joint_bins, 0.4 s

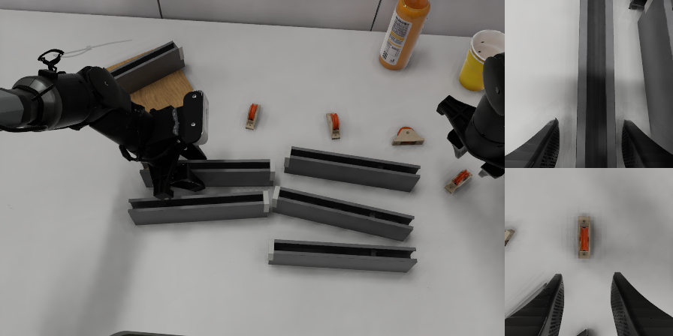R joints 8 107 -74 -14 58 62, 376 -297 107, 15 -18 -97, -72 -70 2, 32. L joints -16 117 -68 -45 41 101, 359 96 31, 4 -51 -86, -99 -12 3, 43. Camera 25 -23 687, 47 5 -88, 10 -100 0

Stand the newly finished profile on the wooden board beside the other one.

128 134 137 125 114 133 82 128 128 128 128 128 128 111
